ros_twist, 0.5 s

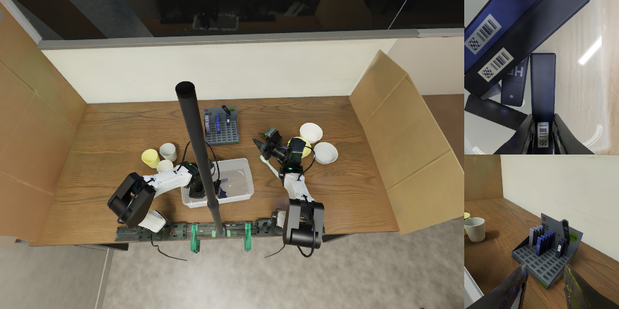R 334 -168 234, 70 71 -10, 71 -69 11, 33. L 172 89 25, 1 -8 -100, -99 13 -2, 17. Camera -166 -43 1007, 48 -2 -88, -4 -100 0

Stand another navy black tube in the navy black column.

right_twist: {linear: {x: 0.000, y: 0.000, z: 0.000}, angular: {x: 0.00, y: 0.00, z: 0.00}}
right_gripper: {position: 0.033}
left_twist: {linear: {x: 0.002, y: -0.003, z: 0.003}, angular: {x: 0.00, y: -0.02, z: -0.01}}
left_gripper: {position: 0.013}
